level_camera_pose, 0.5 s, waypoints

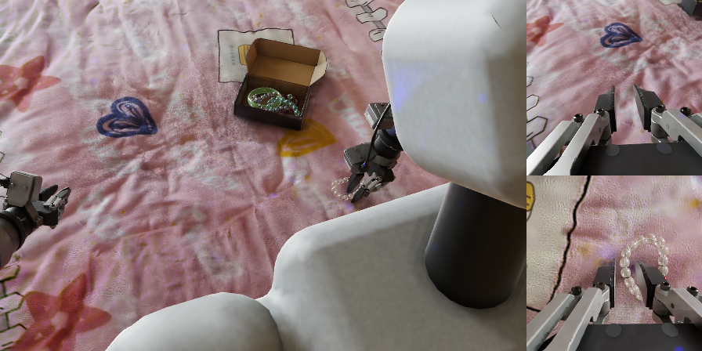R 173 1009 605, -32 94 -12, -35 0 94, 24. L -365 887 542, 15 62 77, 98 0 -20, 19. Camera 1021, -1 84 54, 100 1 0
R543752401468594488465500594024 L409722385515562577598500480019

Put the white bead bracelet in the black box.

R543752401468594488465499593007 L409722385515562577598501481021
